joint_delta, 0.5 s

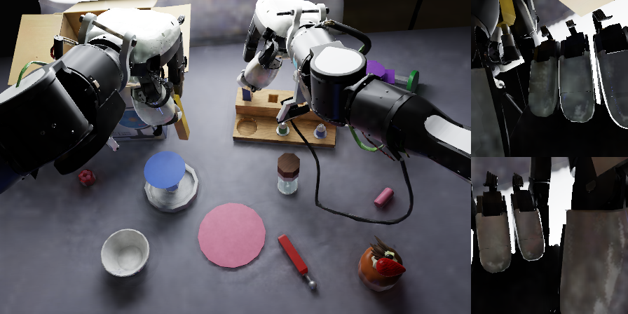R joints -16 -94 94 -78 -28 50, 606 27 115, 11 85 -51, -99 12 -1, 28, tips 40 97 67, 43 44 73, 22 73 5, 37 71 -9, 48 71 -25. L joints -2 -59 54 53 44 -2, 485 112 203, -4 -70 -72, 100 -5 0, 11, tips 45 -89 67, 44 -51 70, 22 -72 11, 34 -72 -3, 47 -70 -18. Camera 136 -7 712, 47 7 -88, 1 -100 -8

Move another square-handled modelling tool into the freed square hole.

R487484520479507530497 L500500500500500500490t500500500i500500500
